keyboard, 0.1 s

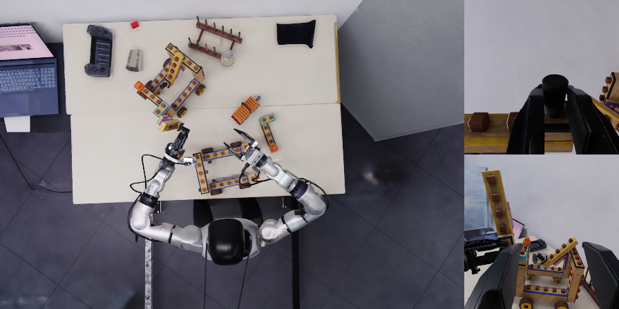R -1 1106 106, -79 -13 60, 62 -15 77, 51. L -163 1193 135, 49 -23 84, 12 97 19, 17. Camera 1505, 0 100 5, 100 0 0

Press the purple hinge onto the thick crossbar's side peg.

R> a1 r3 w1 i1 j2 L> d26 w1 e1 j4 x17
